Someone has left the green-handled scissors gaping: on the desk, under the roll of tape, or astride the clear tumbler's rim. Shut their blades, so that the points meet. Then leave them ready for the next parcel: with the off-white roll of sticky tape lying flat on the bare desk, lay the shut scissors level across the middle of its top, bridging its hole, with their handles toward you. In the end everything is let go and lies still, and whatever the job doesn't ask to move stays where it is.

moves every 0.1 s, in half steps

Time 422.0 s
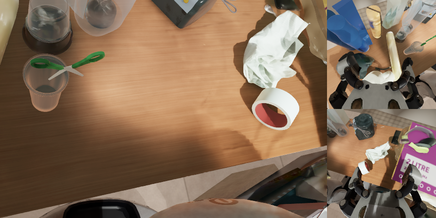C565 R654610323460557572588501548121e680583200 L439606305526559577595499469120e430619197

R482512498496504485500
R464522497492506471500
R433536491487506452500
R419548489484510439500
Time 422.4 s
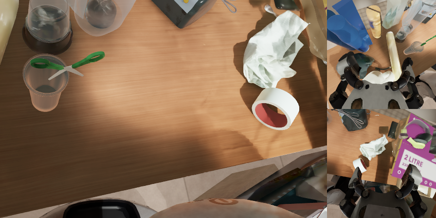C565 R648615323483569570589481541121e681582205 L439606305526559577595499469120e430619197

R402552480481508435485
R400554476481506435485
R399554468481506437475
R403560456479514434483e366256667
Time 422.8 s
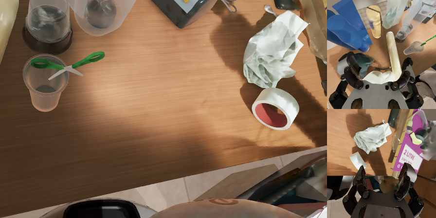C565 R637622319515577562581454537097e682578230 L439606305526559577595499469120e430619197

R398570433474516414474e272194688
R368584417466508398482e183214735
R351608407460500394473e108284748
R355624399457498399482e035370694
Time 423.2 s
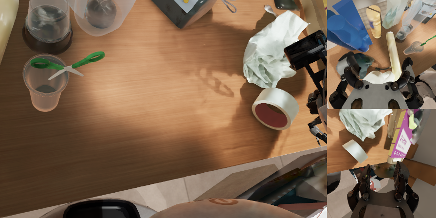C565 R630626311551571548565432533070e656542246 L439606305526559577595499469120e430619197

R395624425467496421485e088454633
R440614455478496438493e169518589
R471578476487496462500e297536551
R493530493496496485500
